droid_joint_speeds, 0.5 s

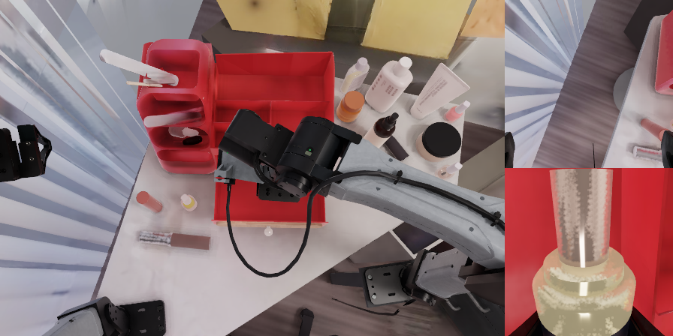R joints 54 98 91 -71 10 -26, 230 -38 171, 26 7 -96, 95 -20 24, 45. L joints 12 78 97 -83 6 12, 280 350 296, 46 -1 -89, -3 -100 0, 98. Camera 57 23 798, 28 -4 -96, -14 -99 0

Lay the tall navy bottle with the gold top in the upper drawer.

[0.00, 0.04, 0.02, 0.01, 0.00, -0.05, 1.00, 0.00, 0.00, 0.00, 0.00, 0.00, 0.00, 0.00]
